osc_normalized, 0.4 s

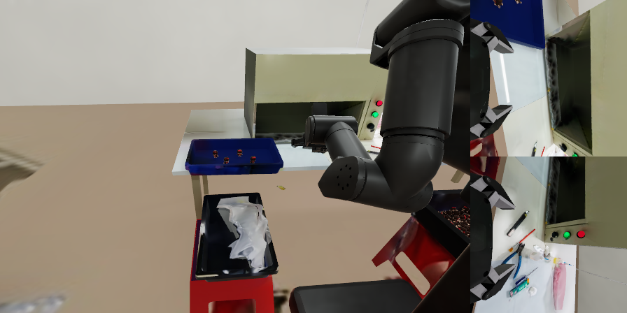R 361 -226 107, 81 13 -58, 15 -99 -1, 107. L 353 225 84, 79 -13 -60, -16 -99 0, 104. Camera -414 577 495, 86 -6 -51, -7 -100 0

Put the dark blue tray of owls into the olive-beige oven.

[0.000, 0.000, 0.000, 0.000, 0.000, 0.000, -1.00, 0.096, 0.259, -0.027, 0.006, 0.003, 0.073, -0.27]
